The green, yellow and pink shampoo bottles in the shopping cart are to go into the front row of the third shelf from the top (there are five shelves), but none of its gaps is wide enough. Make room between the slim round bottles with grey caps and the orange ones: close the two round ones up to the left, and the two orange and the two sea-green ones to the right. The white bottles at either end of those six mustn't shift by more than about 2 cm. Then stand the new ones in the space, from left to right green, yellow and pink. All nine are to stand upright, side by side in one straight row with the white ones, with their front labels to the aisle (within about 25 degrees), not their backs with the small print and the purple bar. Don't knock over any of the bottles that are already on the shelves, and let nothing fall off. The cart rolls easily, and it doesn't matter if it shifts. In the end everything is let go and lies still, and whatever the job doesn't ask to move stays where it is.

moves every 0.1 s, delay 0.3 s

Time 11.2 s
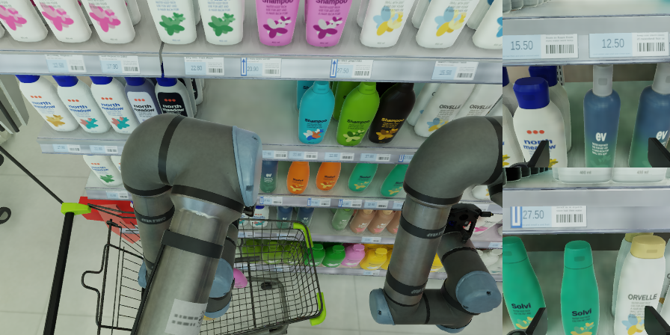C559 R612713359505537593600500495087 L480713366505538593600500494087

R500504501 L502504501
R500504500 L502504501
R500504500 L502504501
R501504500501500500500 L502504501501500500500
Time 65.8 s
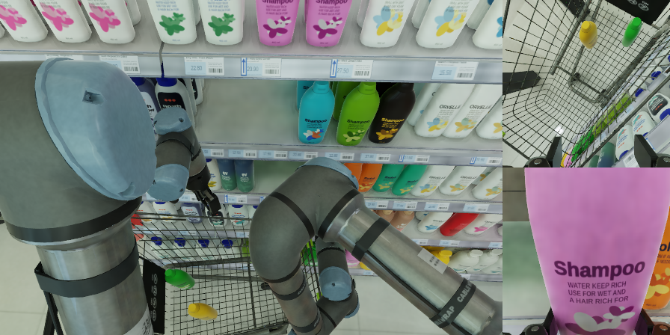C559 R550749371505537593600500494069 L465720350513598483439521577068

L492518500500496500500
L484539500499491501500
L474563498498484502500
L464587493497478503500
L456607484496473503500
L451622471496468504500
L462597473497474503500
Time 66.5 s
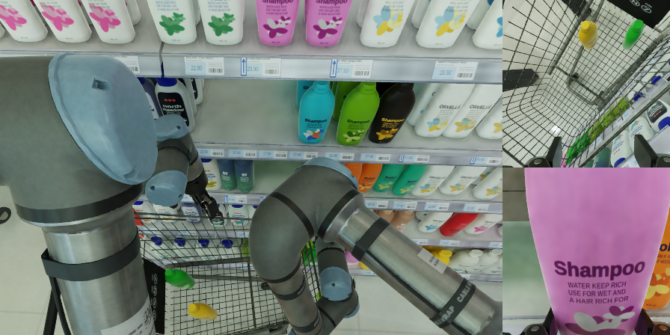C559 R550749371505537593600500494069 L461730350513598483433521571068

L462602461496472503500
L464604449496470503500
L465611434495467504500
L473587444496473503500
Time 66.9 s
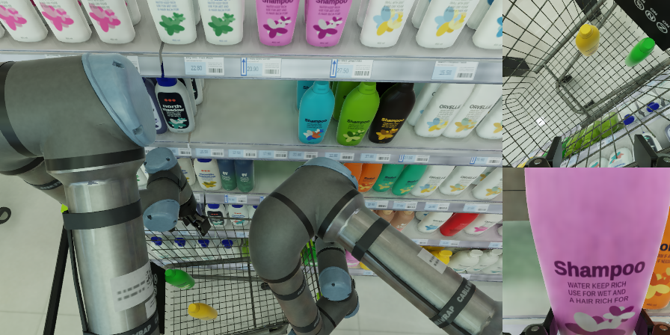C559 R550749371505537593600500495069 L450757345514598484417521552068

L478584435496472503500
L484577430495472503500
L488573424495472503500
L493566424495473503500
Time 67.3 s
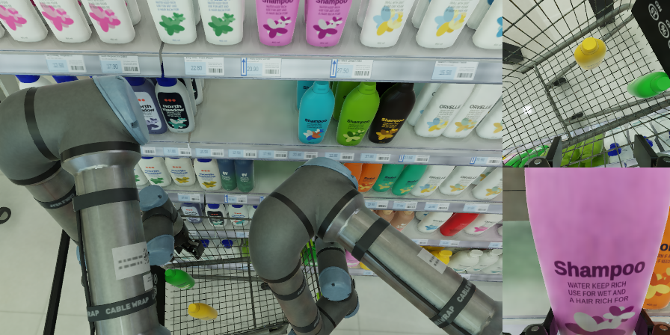C559 R550749371505537593600500495069 L443781331516597484407520530068

L497553432496477503500
L500538447497482502500
L501524465498488501500
L501513479499493501500
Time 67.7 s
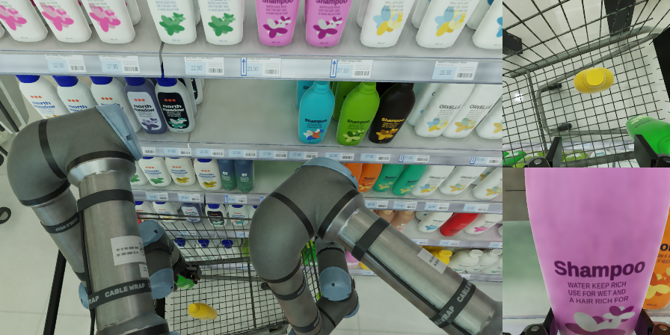C559 R550749371505537593600500495069 L440798314517597484402518507068

L500507489500497500500
L500503495
L500501498
hold
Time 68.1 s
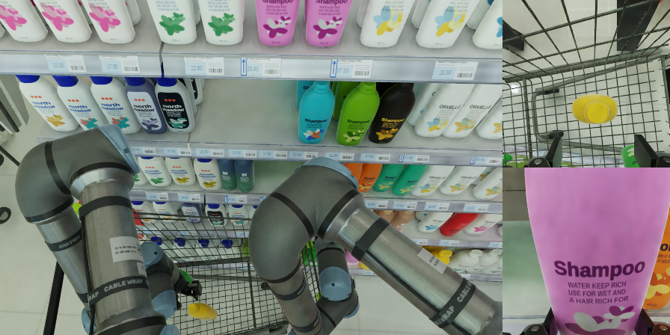C559 R550749371505537593600500495069 L440803305518597484402517497068

hold
hold
hold
R501500505 L500505499500500500490
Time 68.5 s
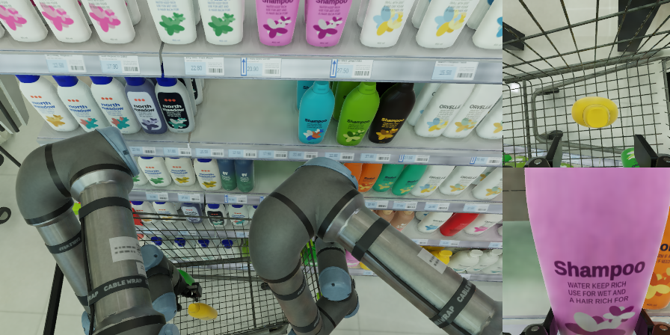C559 R550749371505537593600500495069 L440804305518597484402518497068

R501499511 L501510498500500500490
R501499516499500501490 L501515496501501500490
R501500519 L501518497
R501501521 L501520496
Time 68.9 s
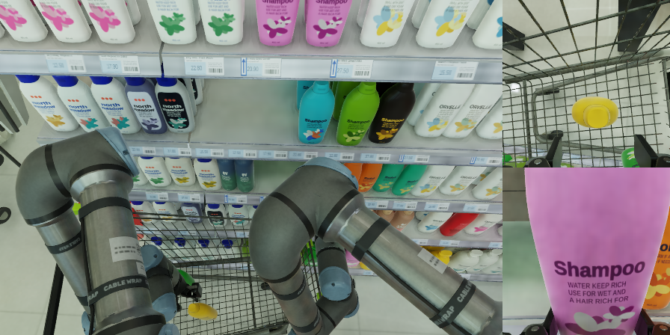C559 R550749372505537593600500494069 L440804304518597484402518497068

R501501522 L501521496501501501500
R501502522 L502521496
R501502522 L502521496
R500503522 L503521497
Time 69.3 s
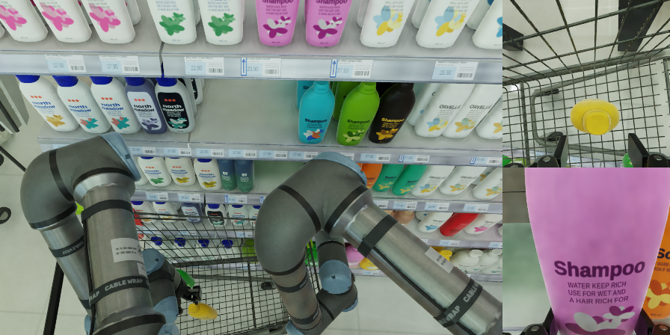C559 R550749376505537593600501494069 L441808303518597485402518498058

R500503523 L503521497
R500503523 L503521498
R501504523 L503522498
R501506521 L503522498
